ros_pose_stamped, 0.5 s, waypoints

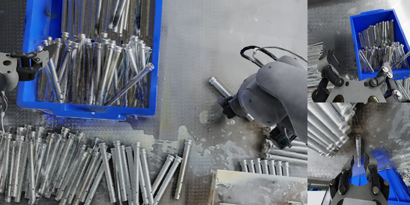R 417 -167 21, 9 9 -99, -74 67 0, 31. L 461 251 220, 81 -10 -58, -13 -99 -1, 121. Camera 248 -5 968, 16 1 -99, 9 -100 0
right_pose: {position: {x: 0.4167, y: -0.1667, z: 0.0209}, orientation: {x: -0.407, y: 0.911, z: 0.025, w: 0.059}}
right_gripper: {position: 0.0308}
left_pose: {position: {x: 0.4606, y: 0.2510, z: 0.2202}, orientation: {x: 0.887, y: -0.062, z: 0.457, w: 0.023}}
left_gripper: {position: 0.1206}

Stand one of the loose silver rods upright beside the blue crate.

right_pose: {position: {x: 0.4174, y: -0.1674, z: 0.0088}, orientation: {x: -0.407, y: 0.911, z: 0.024, w: 0.058}}
right_gripper: {position: 0.0300}
